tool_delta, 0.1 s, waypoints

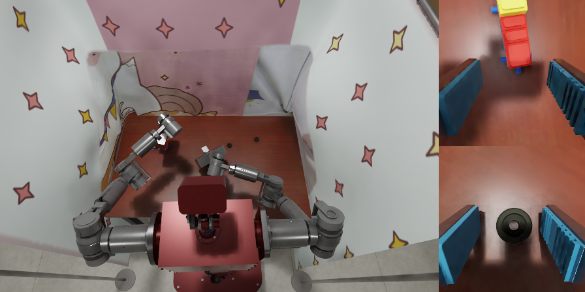R -97 1235 606, -26 87 42, 85 -1 53, 48. L -314 1164 663, -21 96 17, 17 -14 98, 52. Camera 1257, -2 88 48, 100 2 0

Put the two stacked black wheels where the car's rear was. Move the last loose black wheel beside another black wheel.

R505545474499500501499 L438492488487502557499
